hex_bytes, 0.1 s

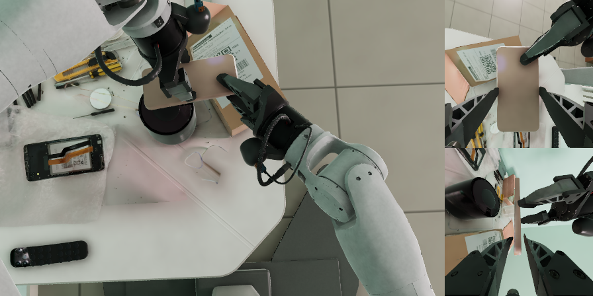R 4 825 261, -70 25 67, -6 -96 28, 27. L -57 821 269, 28 93 -24, 16 -29 -94, 79. Camera 993, 0 98 18, 100 0 0

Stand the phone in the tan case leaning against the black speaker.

8008018087FD7EB804FFF800800800800800800330
